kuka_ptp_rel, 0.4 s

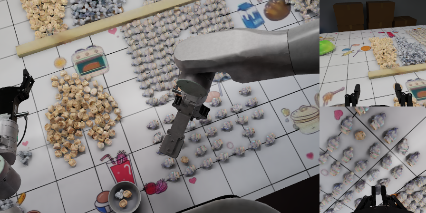R joints 90 39 -121 -102 3 17 57, 356 -169 59, 1 0 -100, 71 71 0, 11. L joints 0 12 2 -102 -11 28 -5, 563 210 155, 95 -18 -27, -18 -98 1, 70. Camera 110 7 877, 34 -13 -93, -36 -93 0

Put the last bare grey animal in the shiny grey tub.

R: PTP_REL {A1 -1.22, A2 -5.45, A3 2.10, A4 -4.05, A5 1.77, A6 8.29, A7 0.20}
R: GRIP(0.0)
